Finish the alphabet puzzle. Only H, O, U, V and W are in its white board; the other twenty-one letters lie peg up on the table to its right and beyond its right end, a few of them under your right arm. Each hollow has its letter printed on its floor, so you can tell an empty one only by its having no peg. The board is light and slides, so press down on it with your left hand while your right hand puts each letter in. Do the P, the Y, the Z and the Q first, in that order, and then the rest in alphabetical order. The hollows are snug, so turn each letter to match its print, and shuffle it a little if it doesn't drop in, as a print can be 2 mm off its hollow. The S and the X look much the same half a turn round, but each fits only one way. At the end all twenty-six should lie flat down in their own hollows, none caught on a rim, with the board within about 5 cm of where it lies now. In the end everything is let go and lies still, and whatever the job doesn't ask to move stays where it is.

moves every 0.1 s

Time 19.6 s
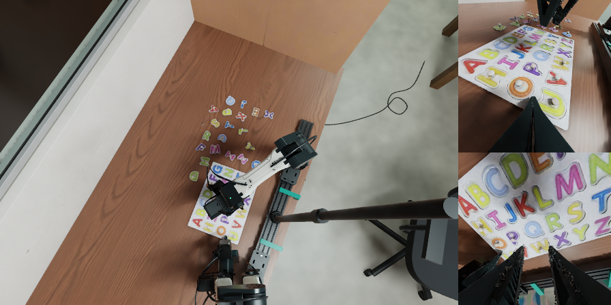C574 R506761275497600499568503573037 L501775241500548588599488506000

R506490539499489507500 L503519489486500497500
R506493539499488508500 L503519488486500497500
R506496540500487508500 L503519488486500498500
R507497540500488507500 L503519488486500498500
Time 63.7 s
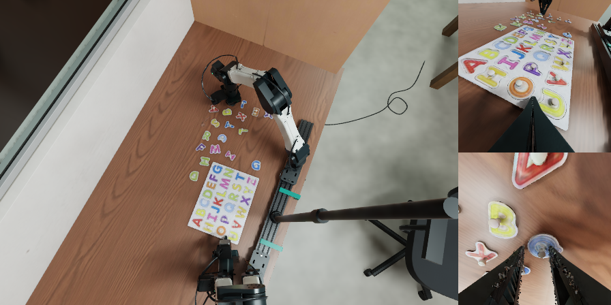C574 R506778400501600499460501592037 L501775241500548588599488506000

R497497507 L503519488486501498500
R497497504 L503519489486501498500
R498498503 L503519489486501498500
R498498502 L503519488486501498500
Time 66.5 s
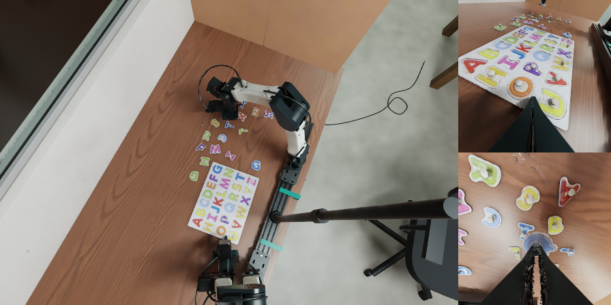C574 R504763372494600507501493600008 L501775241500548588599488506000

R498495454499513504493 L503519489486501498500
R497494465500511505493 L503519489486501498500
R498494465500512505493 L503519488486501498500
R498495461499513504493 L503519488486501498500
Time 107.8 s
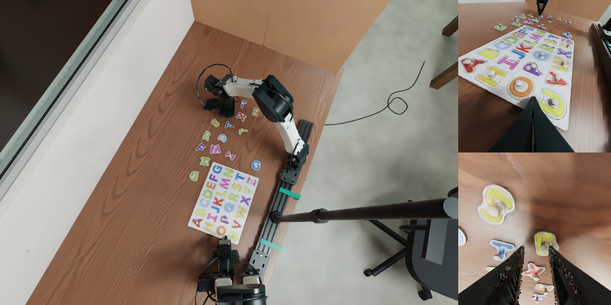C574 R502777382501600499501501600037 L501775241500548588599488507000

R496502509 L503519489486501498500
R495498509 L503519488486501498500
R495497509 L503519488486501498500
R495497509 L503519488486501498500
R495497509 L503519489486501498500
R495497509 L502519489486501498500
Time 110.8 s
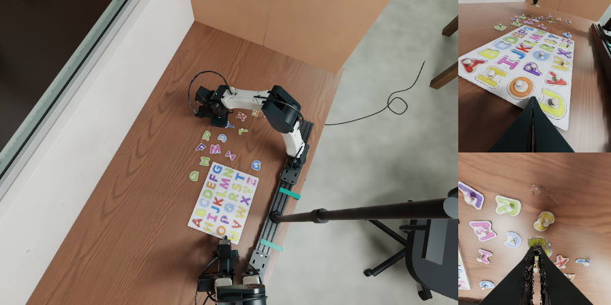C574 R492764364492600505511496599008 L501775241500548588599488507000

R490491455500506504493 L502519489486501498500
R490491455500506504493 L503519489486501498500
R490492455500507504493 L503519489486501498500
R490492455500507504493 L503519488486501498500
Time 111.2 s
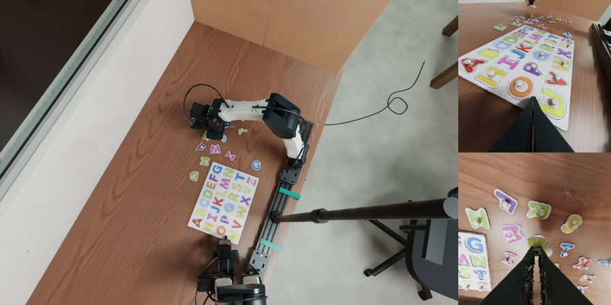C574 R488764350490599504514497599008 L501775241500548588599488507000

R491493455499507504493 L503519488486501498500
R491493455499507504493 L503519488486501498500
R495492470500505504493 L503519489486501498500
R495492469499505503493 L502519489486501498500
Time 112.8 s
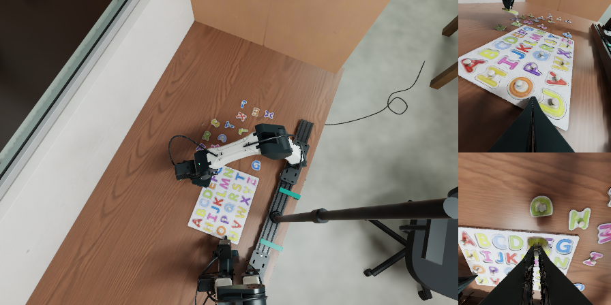C574 R476763299489599500527503596008 L501775241500548588599488507000

R493500454498506498493 L503519488486501498500
R492500454498506498493 L503519488486501498500
R492500454498506499493 L503519488486501498500
R493503454498506498493 L503519489486501498500
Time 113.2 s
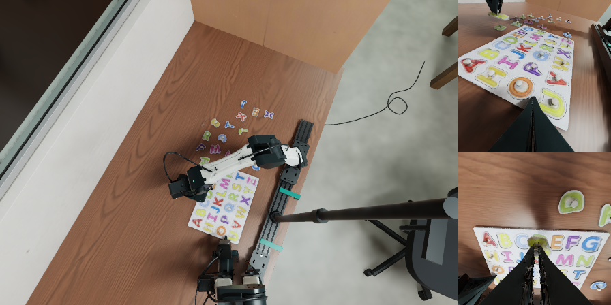C574 R473763285491600499530503595008 L501775241500548588599488507000

R494504453499506497493 L502519489486501498500
R495505457499505497493 L503519488486501498500
R497508462499505497493 L503519488486501498500
R499509469500505497493 L503519488486501498500
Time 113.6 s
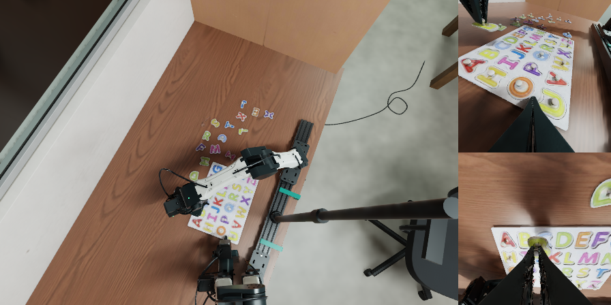C574 R471766273494600500534502594008 L501775241500548588599488507000

R500510474500505497493 L502519489486501498500
R501509478500504497493 L502519489486501498500
R502509483500503497493 L503519489486501498500
R503508487500502497493 L503519488486501498500
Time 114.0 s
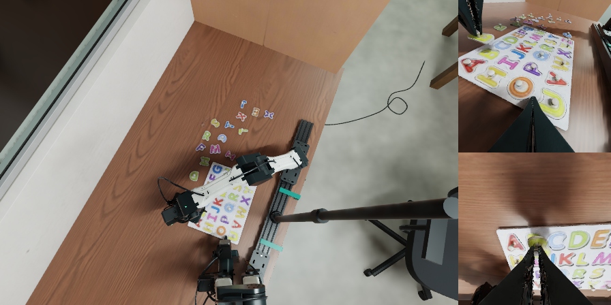C574 R470769268497600501538500593008 L501775241500548588599488507000

R505509489500502497493 L503519488486501498500
R505509490500502497493 L503519488486501498500
R506508490500501497493 L502519489486501498500
R506508490500501497493 L502519489486501498500
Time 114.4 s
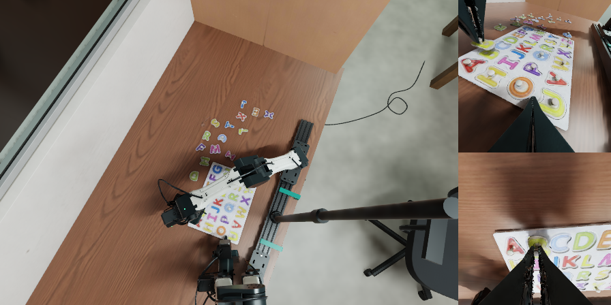C574 R470772267500600502540498592008 L501775241500548588599488507000

R505507490 L503519489486501498500
R505505491 L503519488486501498500
R505502492 L503519488486501498500
R505500492 L503519488486501498500
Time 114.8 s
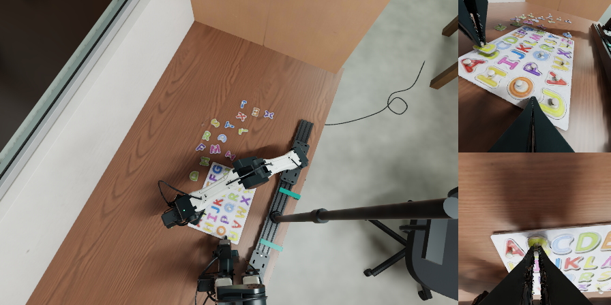C574 R470774267501600503541497591008 L501775241500548588599488507000

R505500492 L502519489486501498500
R505500492 L502519489486501498500
R504500492 L503519488486501498500
R504500494 L503519488486501498500
R502501496 L503519488486501498500
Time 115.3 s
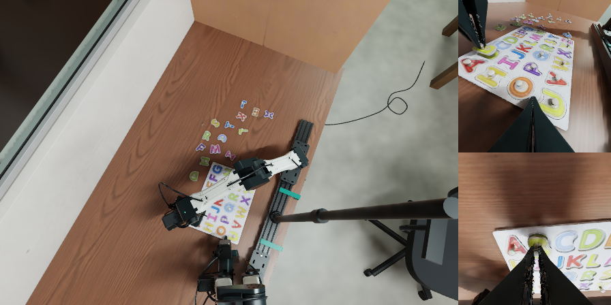C574 R471773265501600502540497592008 L501775241500548588599488507000

L502519489486501498500
L502519489486501498500
L503519489486501498500
L503519488486501498500
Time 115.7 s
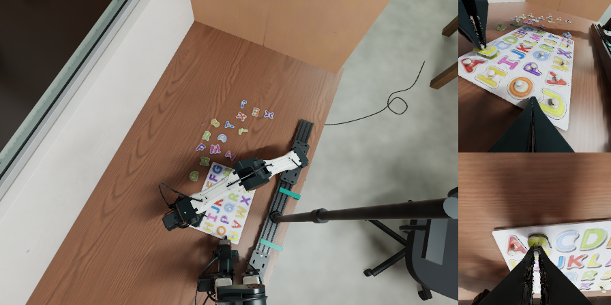C574 R471774265501600502540497592008 L501775241500548588599488507000

L503519488486501498500
L503519488486501498500
R501502501501501499493 L502519489486501498500
R502505501 L502519489486501498500
R502508501501501498493 L503519488486501498500
R502509502 L503519488486501498500
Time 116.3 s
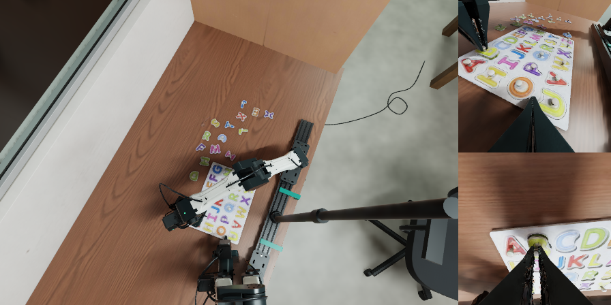C574 R472775265503600503541496591008 L501775241500548588599488507000

R502510502501500498493 L503519488486501498500
R502508502 L502519489486501498500
R501504501 L502519489486501498500
R501501501 L503519489486501498500
L503519488486501498500
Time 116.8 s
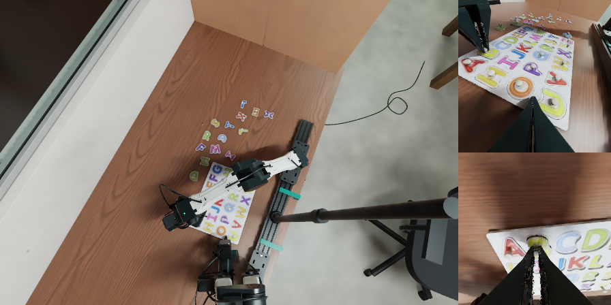C574 R472776265504600504541495591008 L501775241500548588599488507000

L503519488486501498500
L503519488486501498500
L503519489486501498500
L502519489486501498500
L503519488486501498500
L503519488486501498500
L503519489486501498500
R498501501501500501493 L503519489486501498500
R496500502 L503519488486501498500
R494501501501501503493 L503519488486501498500
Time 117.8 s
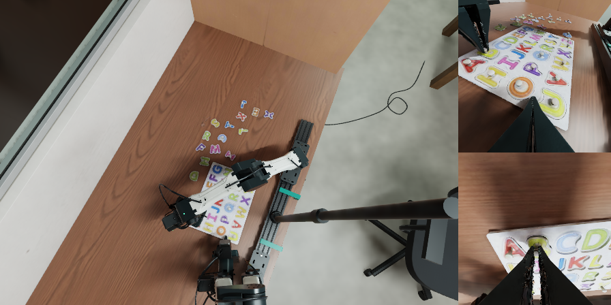C574 R472776265504600504541495591008 L501775241500548588599488507000

R492502499500501504493 L503519488486501498500
R492503500501501504493 L503519489486501498500
R491505500501500504493 L502519489486501498500
R494506501501500502493 L503519489486501498500
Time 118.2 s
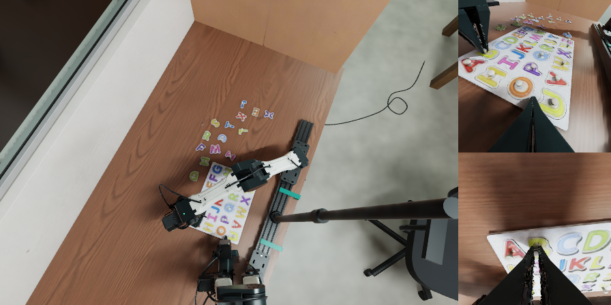C574 R472776265504600504541495591008 L501775241500548588599488507000

R497507501501500501493 L503519488486501498500
R499509501501500500493 L503519488486500498500
R501505501 L503519488486501498500
R502501501500500499493 L503519489486501498500
R502501501 L503519489486501498500
R502501500 L503519489486501498500
L503519488486501498500
L503519488486501498500
L503519488486501498500
L502519489486501498500
L503519489486501498500
L503519488486501498500
L503519488486501498500
L503519489486501498500
R501501501 L502519489486501498500
R501501501 L503519488486501498500
L503519488486501498500
L503519488486501498500
L502519489486501498500
L502519489486501498500
L503519489486501498500
L503519488486501498500
L503519488486501498500
L503519488486501498500
R500500500500500500519 L503519489486501498500
R500499500500500500519 L502519489486501498500
R495480498497503504513 L503519489486501498500
R490460496495507509500 L503519488486501498500
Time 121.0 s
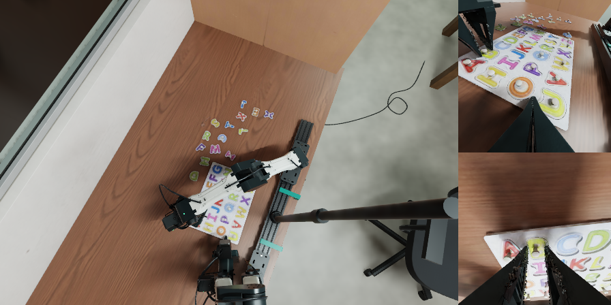C574 R472777265504600504542494591025 L501775241500548588599488507000

R489448499494513512512 L503519488486501498500
R488438502492519514512 L503519488486501498500
R490440513493522513506 L502519489486501498500
R495450524494524510500 L502519489486501498500
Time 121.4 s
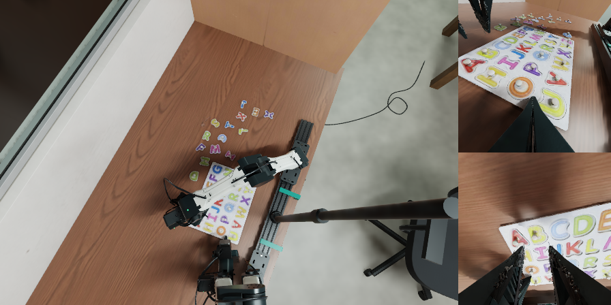C574 R473766266498600500555501584037 L501775241500548588599488507000

R499465537496523507500 L503519489486501498500
R500472543497522506500 L503519488486501498500
R500474540498519506500 L503519488486501498500
R501474539498517507500 L503519488486501498500
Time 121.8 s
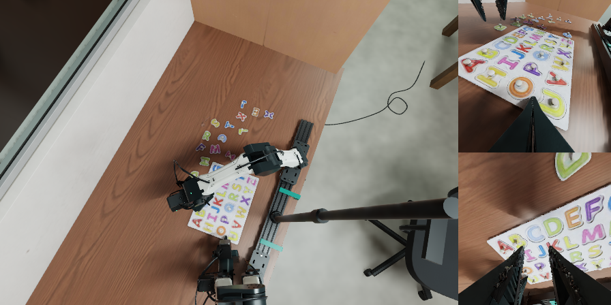C574 R476764279499600501571500571037 L501775241500548588599488507000

R501475540498516508500 L502519489486501498500
R501475543498516508500 L502519489486501498500
R501478545499516507500 L503519488486501498500
R501481544499516507500 L503519488486501498500
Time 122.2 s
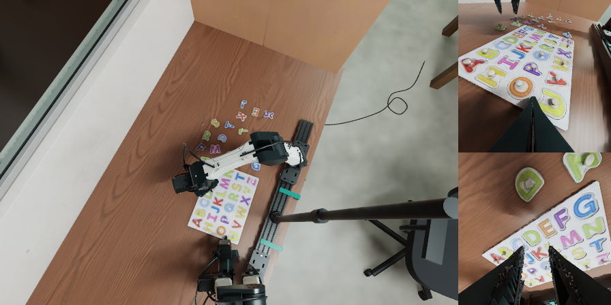C574 R480764293499600501581500559037 L501775241500548588599488507000

R502483544499516507500 L503519489486501498500
R499482530499511507500 L503519489486501498500
R498482531500511508500 L503519488486501498500
R498484534500512509500 L503519488486501498500
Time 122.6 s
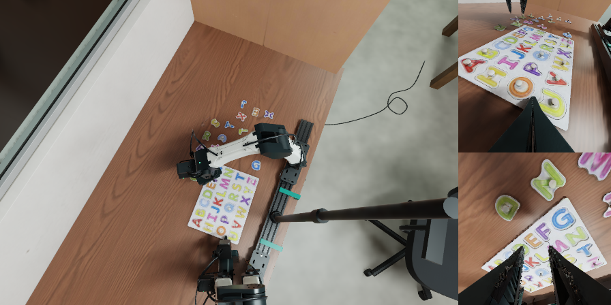C574 R482765304499600501588501548037 L501775241500548588599488507000

R501485543500514508500 L503519488486501498500
R501485547500516508500 L503519489486501498500
R501485546500515509500 L503519489486501498500
R502486545501515509500 L503519489486501498500
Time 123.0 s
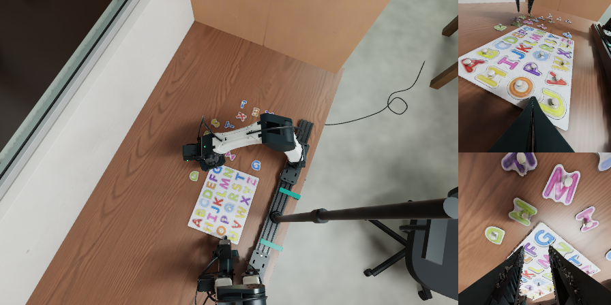C574 R486766318498600501594502534037 L501775241500548588599488507000

R499484531501510508500 L503519488486501498500
R499486531501510507500 L503519488486501498500
R499489535501511508500 L503519488486501498500
R502492544501514508500 L502519489486501498500
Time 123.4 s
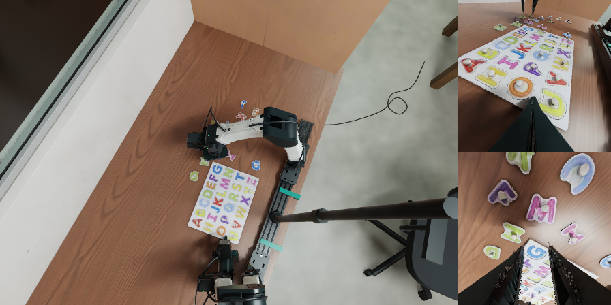C574 R488768328497600501597503523037 L501775241500548588599488507000

R500489534501511507500 L503519489486501498500
R499487533501510507500 L503519489486501498500
R499487536502511508500 L503519488486501498500
R501488542502513508500 L503519488486501498500
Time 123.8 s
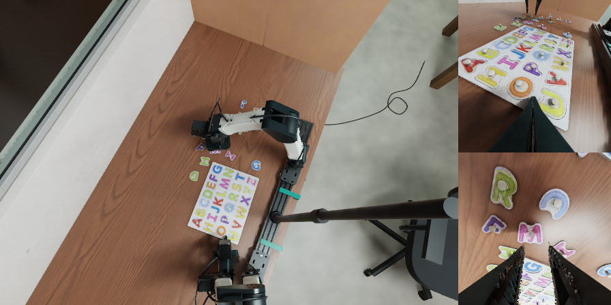C574 R491770339496600502599504510037 L501775241500548588599488507000

R503490541502515506500 L503519488486501498500
R502492536501515506500 L502519489486501498500
R501494531501514505500 L502519489486501498500
R502499522500514503500 L503519488486501498500
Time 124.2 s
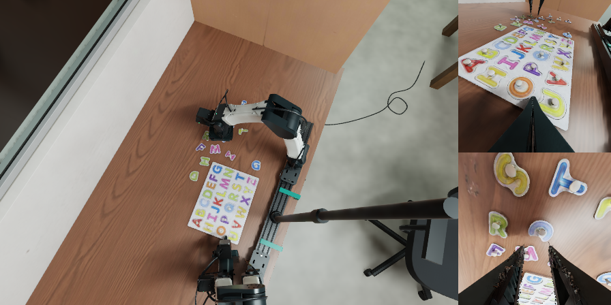C574 R494771349495600502600505496037 L501775241500548588599488507000

R501502515500513501500 L503519488486501498500
R501506511499513500500 L503519488486501498500
R501507510499512500500 L502519489486501498500
R499502510500509501500 L502519489486501498500
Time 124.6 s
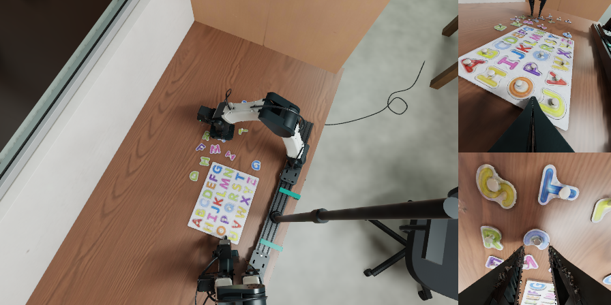C574 R495774351498600501599502486037 L501775241500548588599488507000

R498501508500506501500 L503519489486501498500
R498501506500504501500 L503519488486501498500
R498503506500503500500 L503519488486501498500
R498503506500503500500 L503519488486501498500
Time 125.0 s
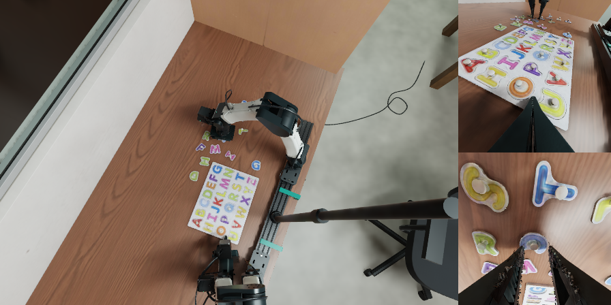C574 R496777351501600500599499484037 L501775241500548588599488507000

R498501506501503501500 L502519489486501498500
R496498507501503502500 L503519489486501498500
R495496507501503503500 L503519488486501498500
R495496507501502503500 L503519488486501498500
R496496507501502502500 L502519489486501498500
R496496507501502502500 L502519489486501498500
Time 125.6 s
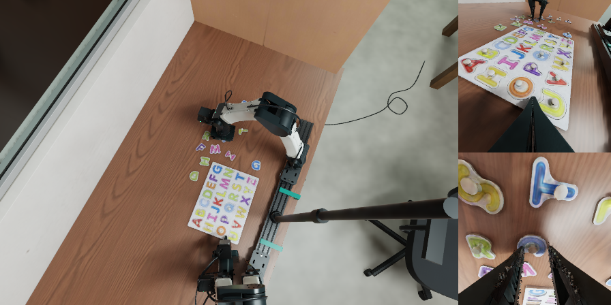C574 R497778351502600499598498483037 L501775241500548588599488507000

R495496506502502502500 L503519488486501498500
R495496505502501502500 L503519488486501498500
R496496504 L503519488486501498500
R497496504 L503519489486501498500
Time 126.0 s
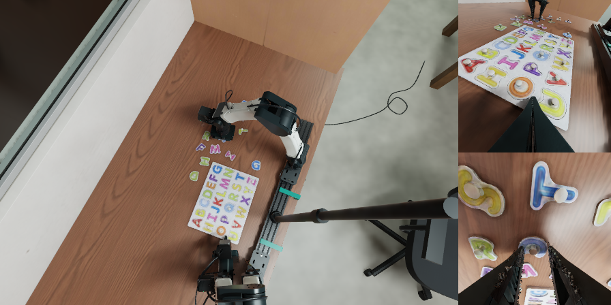C574 R496778352501600499598499481037 L501775241500548588599488507000

R497496503 L502519489486501498500
R497496503 L503519489486501498500
R497496503 L503519488486501498500
R497497502 L503519488486501498500
R498497502 L503519488486501498500
R499498501 L503519489486501498500
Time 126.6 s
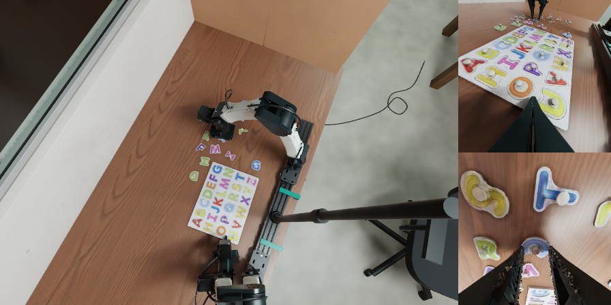C574 R496777352500600500598500481037 L501775241500548588599488507000

L503519489486501498500
L503519489486501498500
L503519488486501498500
R500499500500500500463 L503519488486501498500
R500499500500500500463 L503519488486501498500
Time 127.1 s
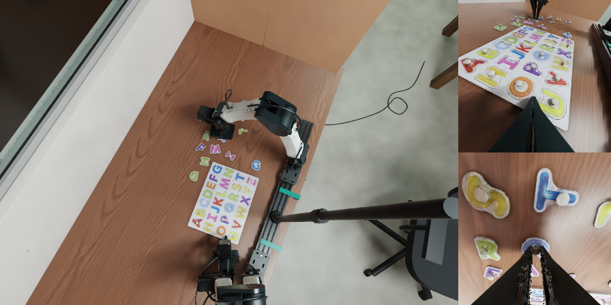C574 R496777353500600500598500481011 L501775241500548588599488507000

R500499500500500501487 L502519489486501498500
R499498500500500501493 L502519489486501498500
R494481501502497506493 L503519488486501498500
R489464503504495511493 L503519488486501498500
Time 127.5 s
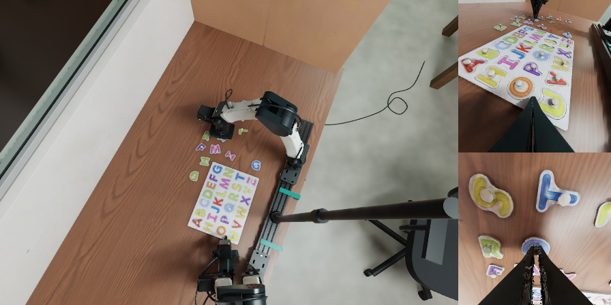C574 R495775353497600502598503482008 L501775241500548588599488507000

R487460499505487511493 L503519488486501498500
R490468493505480508493 L503519489486501498500
R494482485504474502493 L502519489486501498500
R496487478503471499493 L503519489486501498500
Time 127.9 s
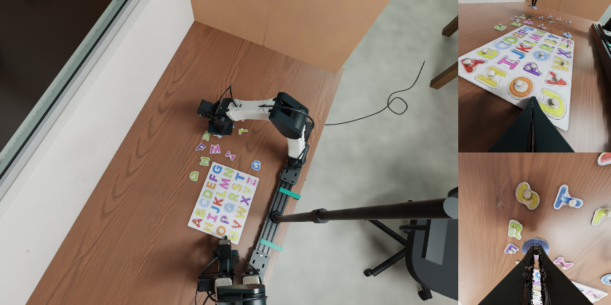C574 R491764353487599506599513497008 L501775241500548588599488507000

R495491474503469498493 L503519488486501498500
R493492474503469499493 L503519488486501498500
R494494474503469499493 L503519488486501498500
R495496474503469498493 L502519489486501498500
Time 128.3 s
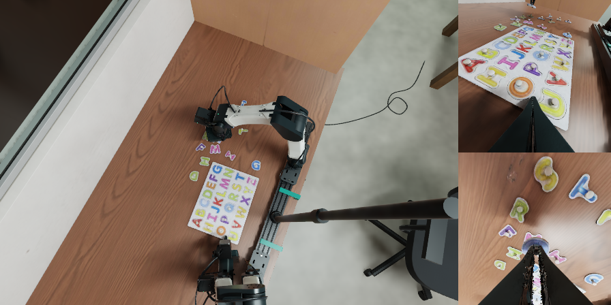C574 R489763345487599504596512525008 L501775241500548588599488507000

R495496475503469498493 L503519489486501498500
R494497475504468499493 L503519488486501498500
R494498475504468499493 L503519488486501498500
R496499474503468498493 L503519489486501498500
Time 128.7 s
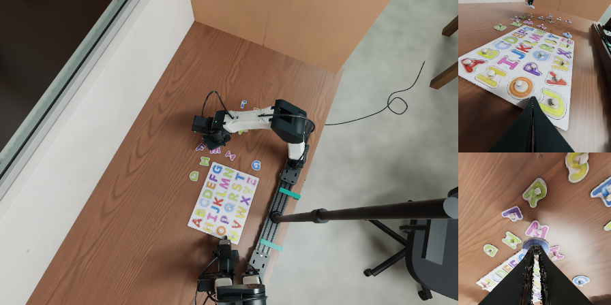C574 R488762338486599504585510552008 L501775241500548588599488507000

R496499474503469497493 L503519489486501498500
R496500475503469497493 L503519488486501498500
R496502474503469497493 L503519488486501498500
R497505474503469497493 L503519488486501498500
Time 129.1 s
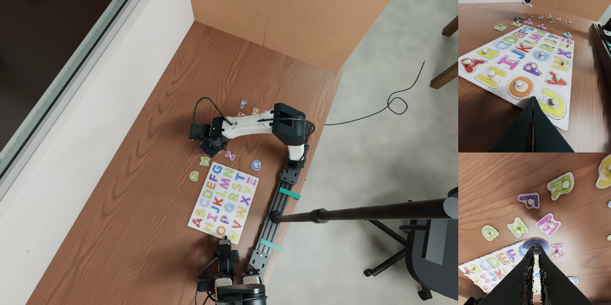C574 R486761331485599503567508574008 L501775241500548588599488507000

R497506474503469496493 L502519489486501498500
R498508474503469495493 L502519489486501498500
R498509475503469495493 L503519489486501498500
R499510474503469495493 L503519488486501498500
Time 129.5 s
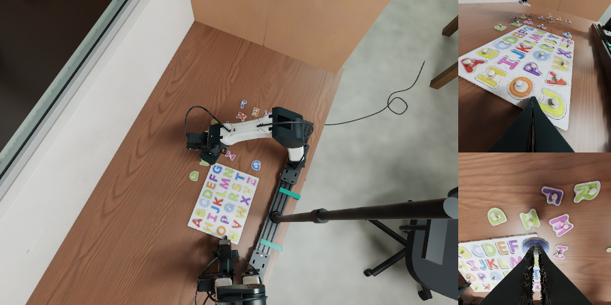C574 R484760323485599502544505590008 L501775241500548588599488507000

R499510474503469495493 L503519488486501498500
R499510474503468495493 L503519488486501498500
R499510474503468494493 L503519489486501498500
R500511475503469494493 L502519489486501498500
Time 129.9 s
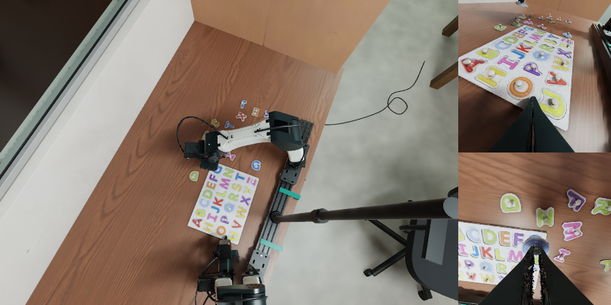C574 R483760316486599501516501599008 L501775241500548588599488507000

R499511474502469495493 L503519488486501498500
R500510474502469495493 L503519488486501498500
R500510474503468495493 L503519489486501498500
R500510473503468495493 L503519489486501498500
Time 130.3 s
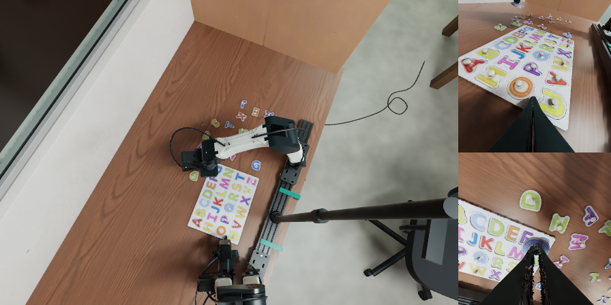C574 R481760309486599500488498599008 L501775241500548588599488507000

R500511473503468495493 L503519488486501498500
R500511474503469495493 L503519488486501498500
R500511475502469495493 L503519488486501498500
R500511474502469495493 L502519489486501498500
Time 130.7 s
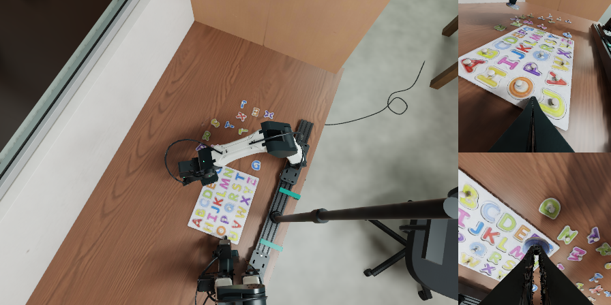C574 R479760302487599499461495592008 L501775241500548588599488507000

R500511474502468495493 L503519489486501498500
R501512473503468495493 L503519489486501498500
R501512473503468495493 L503519488486501498500
R501512473503468495493 L503519488486501498500
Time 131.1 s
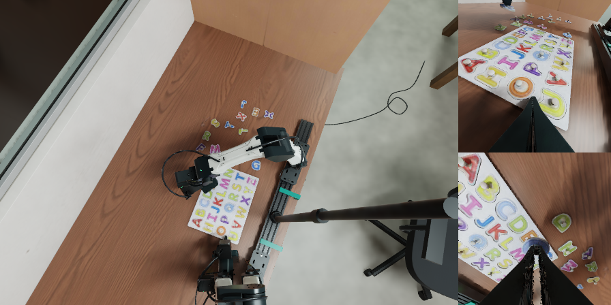C574 R477760295488599499436493577008 L501775241500548588599488507000

R501512474502468495493 L503519488486501498500
R501512474502468496493 L502519489486501498500
R501513474502468496493 L503519489486501498500
R502513473503468495493 L503519489486501498500
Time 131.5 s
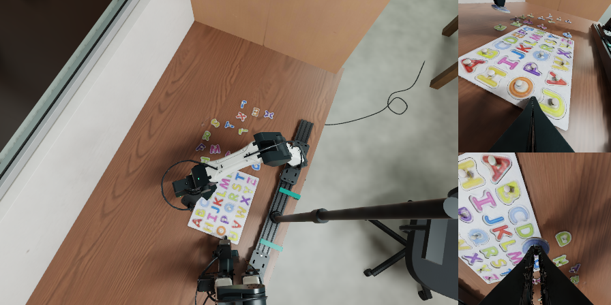C574 R476760288488599497417491555008 L501775241500548588599488507000

R503516473503468494493 L503519488486501498500
R503519474503468494493 L503519488486501498500
R505524476503470493493 L503519488486501498500
R506526479503473492493 L502519489486501498500
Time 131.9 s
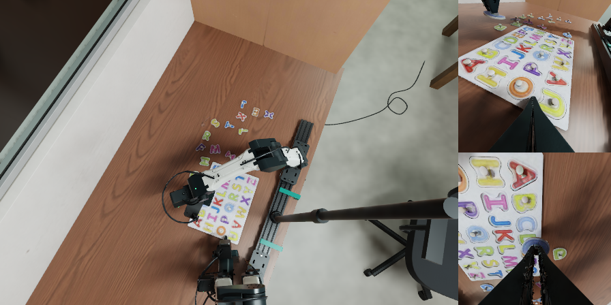C574 R474763281491600497405492530008 L501775241500548588599488507000

R507525482503477492493 L502519489486501498500
R508524486503480492493 L503519489486501498500
R508523489502483493493 L503519488486501498500
R509522491502486493493 L503519488486501498500
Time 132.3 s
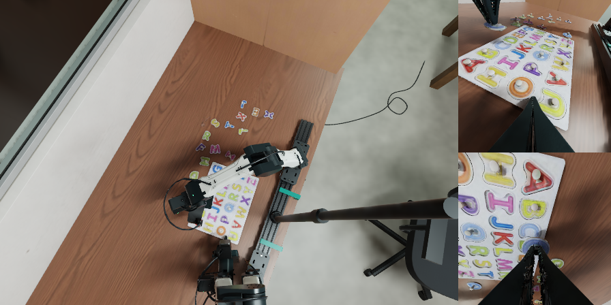C574 R474767278494600499401495514008 L501775241500548588599488507000

R509522492502487493493 L503519488486501498500
R509521492502488493493 L502519489486501498500
R510521492501488492493 L503519489486501498500
R510520492501490493493 L503519488486501498500
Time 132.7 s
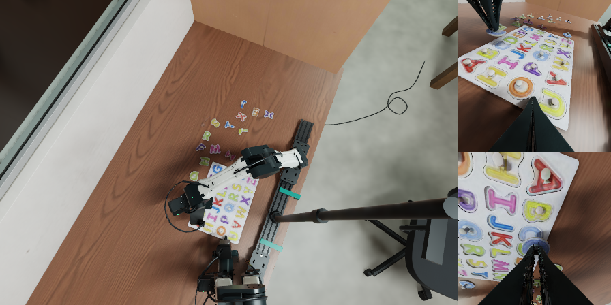C574 R475769277497600500400497506008 L501775241500548588599488507000

R509518493501492493493 L503519488486501498500
R509515493501494494493 L503519489486501498500
R509514494500495495493 L502519489486501498500
R509514494500496495493 L503519488486501498500
